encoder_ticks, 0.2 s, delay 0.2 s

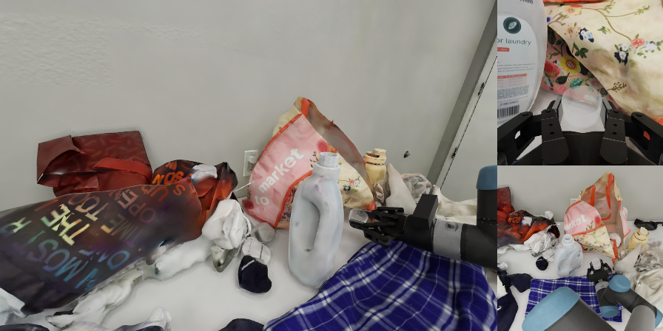R joints -224 -72 122 -26 -317 145, 575 -117 102, 96 9 -28, 17 -94 28, 43. Camera 358 403 404, 80 -50 -32, -51 -86 5
-498,1228,3437,1753,-1556,3695,43

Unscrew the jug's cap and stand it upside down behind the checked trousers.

-505,1275,3414,1854,-1535,3800,3
